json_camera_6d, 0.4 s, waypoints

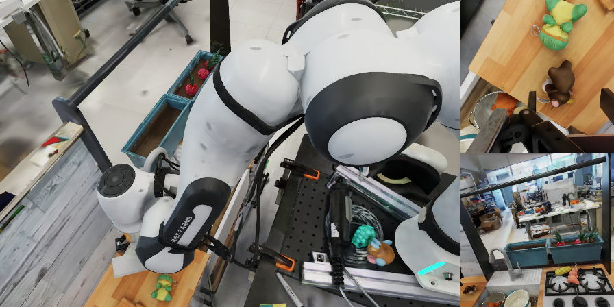R -196 254 827, 1 61 79, -96 21 -16, 70. Camera 1017, 0 -60 -80
{"arm": {"position": [-0.196, 0.254, 0.827], "rotation": [0.263, 0.765, -0.588, -0.965, 0.212, -0.156], "gripper": 0.070}}

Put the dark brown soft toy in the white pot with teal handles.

{"arm": {"position": [-0.200, 0.250, 0.830], "rotation": [0.273, 0.768, -0.580, -0.962, 0.219, -0.163], "gripper": 0.070}}
